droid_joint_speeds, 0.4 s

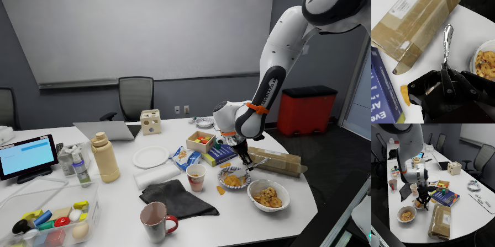R joints -15 35 19 -128 -44 135 -21, 435 -11 64, -26 -33 -91, -87 49 7, 7. Camera 18 590 630, 77 -48 -42, -56 -83 -7

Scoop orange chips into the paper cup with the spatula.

[0.04, -0.03, -0.04, -0.03, -0.10, -0.02, 0.10, 1.00]
